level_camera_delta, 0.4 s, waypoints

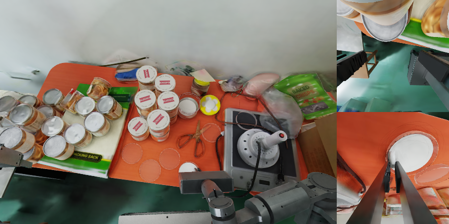R 125 751 86, -2 93 37, -100 0 -4, 8. L -538 662 94, 0 100 -2, 100 0 5, 96. Camera 781, 1 91 42, 100 -1 0

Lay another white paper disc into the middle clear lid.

R500478501500500500506
